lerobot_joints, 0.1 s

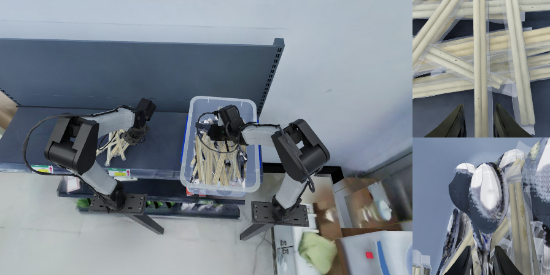R joints 37 100 49 1 -13 30, 314 -32 46, 37 54 -76, 29 -84 -46, 19. L joints -17 92 48 -42 -24 -76, 274 301 37, 18 37 -91, 87 -48 -2, 25. Camera -176 -38 884, 49 3 -87, 7 -100 1
{"right_j1.pos": 36.8, "right_j2.pos": 100.3, "right_j3.pos": 48.7, "right_j4.pos": 1.0, "right_j5.pos": -12.6, "right_j6.pos": 29.8, "right_grip.pos": 19, "left_j1.pos": -16.7, "left_j2.pos": 91.9, "left_j3.pos": 48.2, "left_j4.pos": -41.8, "left_j5.pos": -24.4, "left_j6.pos": -76.3, "left_grip.pos": 26}

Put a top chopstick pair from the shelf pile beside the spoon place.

{"right_j1.pos": 36.8, "right_j2.pos": 100.3, "right_j3.pos": 48.7, "right_j4.pos": 1.0, "right_j5.pos": -12.6, "right_j6.pos": 29.8, "right_grip.pos": 16, "left_j1.pos": -16.7, "left_j2.pos": 91.9, "left_j3.pos": 48.2, "left_j4.pos": -41.8, "left_j5.pos": -24.3, "left_j6.pos": -76.3, "left_grip.pos": 21}
